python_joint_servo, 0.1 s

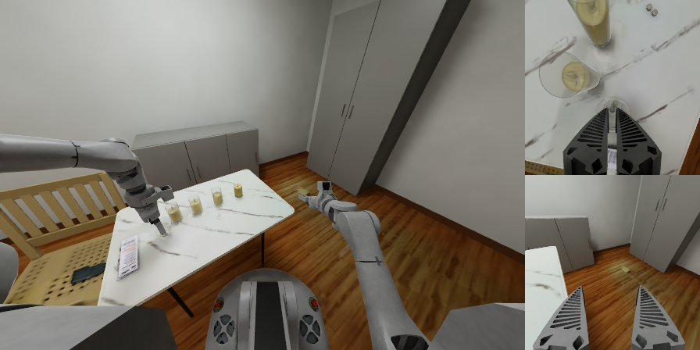R joints -76 -1 0 -123 0 -58 0, 487 -243 72, 86 -2 -51, -1 -100 2, 119. L joints -41 73 135 -96 -49 57 -39, 294 466 33, 0 1 -100, -67 -74 0, 16. Base. Camera -117 24 601, 84 0 -55, 0 -100 0
right.servo_j([-1.330, -0.016, 0.008, -2.154, -0.008, -1.012, 0.000])
right.gripper.move(0.119)
left.servo_j([-0.713, 1.275, 2.348, -1.683, -0.862, 1.001, -0.682])
left.gripper.move(0.016)
base.move(0.000, 0.000, 0.000)

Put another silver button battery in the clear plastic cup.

left.servo_j([-0.710, 1.275, 2.348, -1.682, -0.864, 1.000, -0.680])
left.gripper.move(0.024)
